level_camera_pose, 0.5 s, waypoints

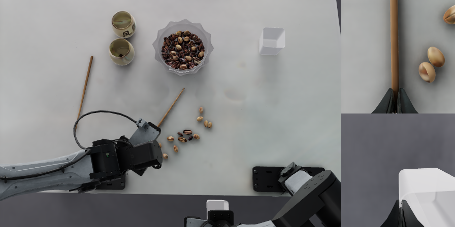R 91 927 -113, -9 99 11, 1 -11 99, 2. L -123 855 95, 17 94 28, 84 1 -55, 6. Camera 872, -4 97 23, 100 4 0
R523732222491599511501489599002 L469714274517594528584501445006

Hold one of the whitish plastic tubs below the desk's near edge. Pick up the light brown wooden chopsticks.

R522732223492598515501485599000 L472712273519594526581500441002
